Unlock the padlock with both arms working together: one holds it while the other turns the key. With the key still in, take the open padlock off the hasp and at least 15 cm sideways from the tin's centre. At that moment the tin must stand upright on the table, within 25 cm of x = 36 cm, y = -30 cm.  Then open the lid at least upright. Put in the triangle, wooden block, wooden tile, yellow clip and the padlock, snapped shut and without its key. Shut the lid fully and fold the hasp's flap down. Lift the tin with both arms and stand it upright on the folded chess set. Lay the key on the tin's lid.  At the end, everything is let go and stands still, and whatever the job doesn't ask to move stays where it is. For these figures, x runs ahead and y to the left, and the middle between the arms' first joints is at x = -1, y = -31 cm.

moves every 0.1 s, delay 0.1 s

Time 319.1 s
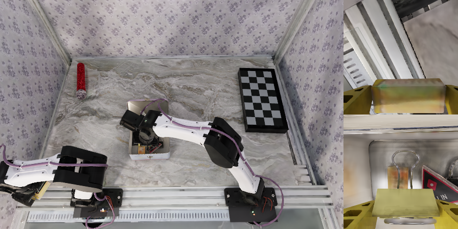C560 R473728350480596518598519505051 L375723298485598514542494590067

R495518497 L504493525500502498500
R495516497 L506492529500503497500
R496518497 L506490539500507497500
R497516497 L504494527500504497500
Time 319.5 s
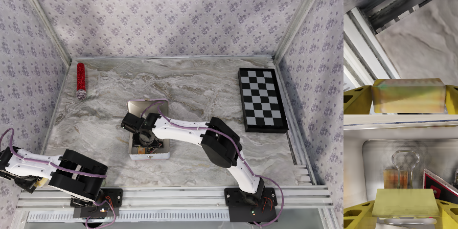C560 R472732350480596518598519505051 L376720309486598516550493586067

R497512497 L508496525500503497500
R497507497 L511496528499504497500
R498507496 L513493537499507497500
R498507496 L508495527499504497500
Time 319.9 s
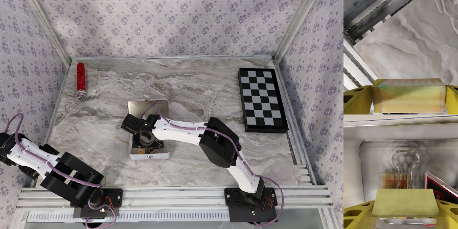C560 R472734351480596519598520505051 L378717320489598518558492581067

R499506496500500501514 L510496524499503497500
R498506496500500501508 L515496526499504497500
R499506496 L519494534499507497500
R499506496 L513496524499504498500
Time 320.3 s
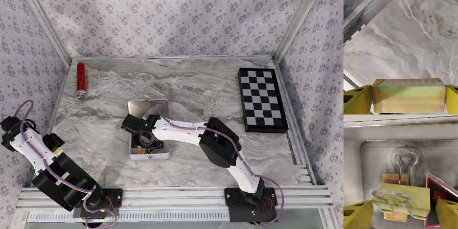C560 R472734351479596519598520505060 L383715330492598520565490575067

R500506495 L515496522499503498500
R500506495 L519496523499504497500
R500506495 L525493530499507497500
R500506495 L517496522499504498500
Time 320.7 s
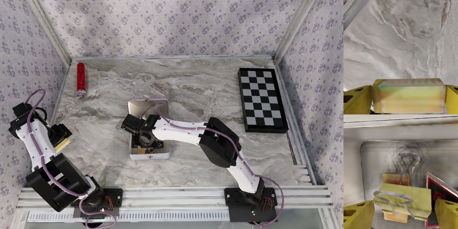C560 R472734351479596519598520505059 L389712340495598521571488569067

R500494495 L519496519498504498500
R500481496 L524496519498505498500
R500469496 L531494525498507498500
R499469497 L521497518499504498500
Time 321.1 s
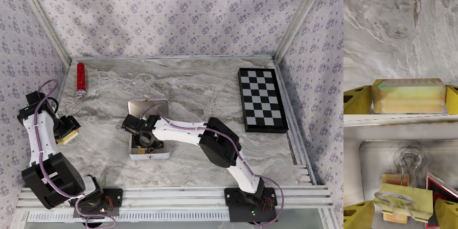C560 R472735351479596519598520505059 L395710346498598522576487564067

R501465495501500501500 L521498515498503498500
R506463493502500500500 L526497515498504498500
R507455492 L534494519498507498500
R504457493503500502500 L525497514499505499500
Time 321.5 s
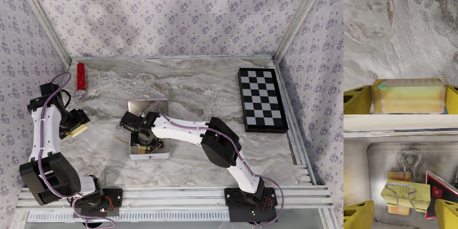C560 R472730351481596519598519505059 L406707354502597523582485556067

R505455490505499503500 L524497511498504499500
R509457486507498503500 L529497510498505499500
R511458484509497502500 L538495513498507499500
R511466486507498501500 L526497510499504499500
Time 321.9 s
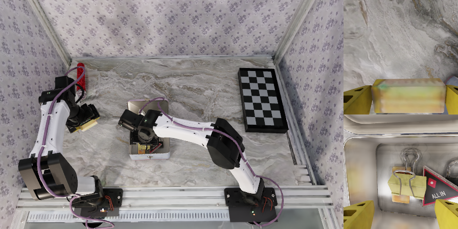C560 R472723350480595522598519506059 L414705358505597523585484549067

R515474485508498500494 L525498506498503499500
R519481484510498500494 L529498505498504499500
R522481481512497500495 L539496506498507499500
R512477486511497503500 L528498505498505500500
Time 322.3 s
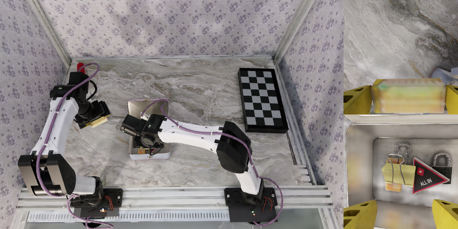C560 R477718345482594529598515511053 L427702361509597523590482541067

R506475490513497506489 L527500502498504500500
R507478491515497507489 L530501499498504500500
R512482486516497506494 L539501499499507500500
R511481484517496506489 L542503497499508500500
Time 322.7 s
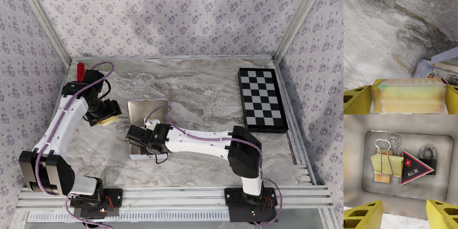C560 R482716340483591538598512516042 L438701361512597522593481532067

R509480486518496507494 L540506496500506500500
R510481488518497508494 L538508496500506500500
R511483488518497507488 L537512493500505501500
R511484488518497508494 L536517492501505501500
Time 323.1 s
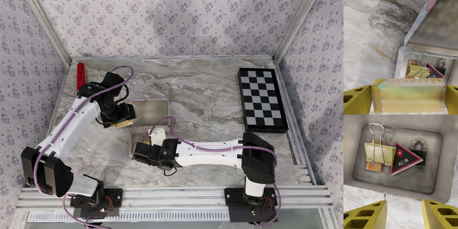C560 R488716334481585549597508524030 L453701358516597520596480521067

R510484488518497508493 L537521492501506501500
R506484494514499508500 L523521496
R505485494514499508494 L522522495501502501500
R507487492515499509494 L525525492501503501500
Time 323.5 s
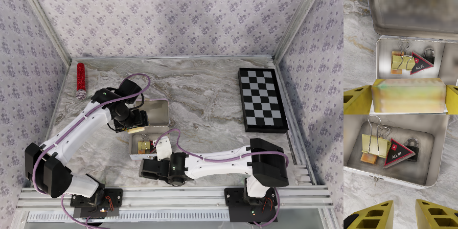C560 R492716329478578559595505530020 L463703353519597518597479513067

R512489488515498508495 L531527487501505501500
R508487490512499508500 L524522492502503500500
R507486492513499509500 L519520496502501500500
R509488491514499509500 L516520497502501501500
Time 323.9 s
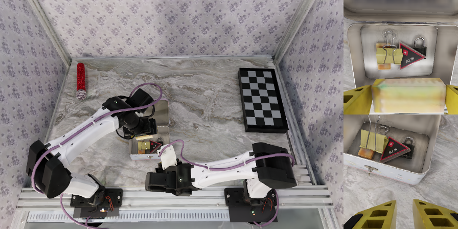C560 R495717325475570567594501534014 L472708348521596517597478506067

R512491489514498507500 L517520495502502501500
R509489491512499508500 L514519496
R506487494511500508500 L509518499501500502500
R506487495509501509500 L507516501501500502500
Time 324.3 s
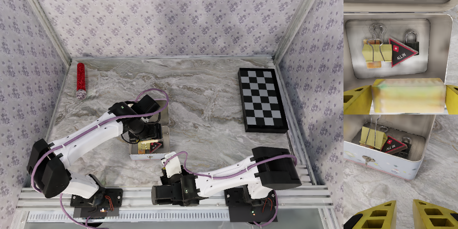C560 R499718321472562574593497538014 L477711345522596517597477503067

R506488495508500508500 L505516501
R507489496508500507500 L505516500
R505488497507500507500 L503515500501500502500
R505489496506500507500 L502514502
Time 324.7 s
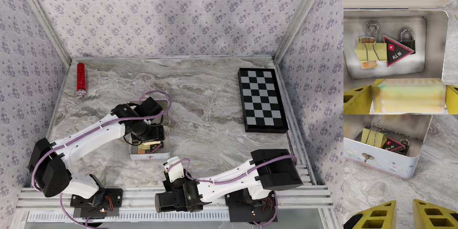C560 R501718319470556577592496539014 L479712344523596517597476502067

R506490495506500507500 L500513503
R505490496505500506500 L500512503
R504490498504500506500 L499512503501499503500
R503489501503501506500 L499512503501500503500
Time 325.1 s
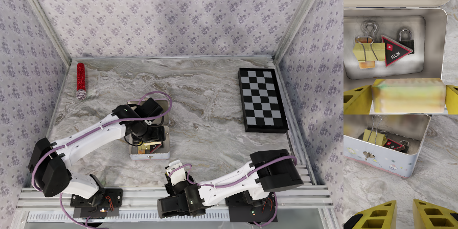C560 R502718317469553579592495539014 L480712344523596518597476501067

R503490501502501505500 L499512503501500503500
R502490500502500505500 L499512503
R502490500502500505500 L499512503
R502490500502500505500 L499512503
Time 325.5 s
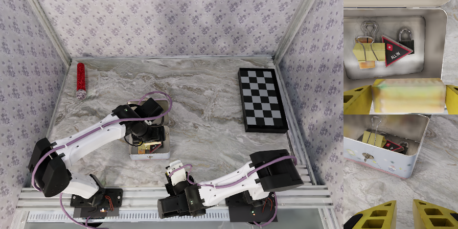C560 R502718317469552580592495539014 L480712344523596518597476501067

R502490500501500505500 L499512502
R502490500501500505500 L499511502
R502490500501500505500 L500507502
R502490500501500505500 L500504502
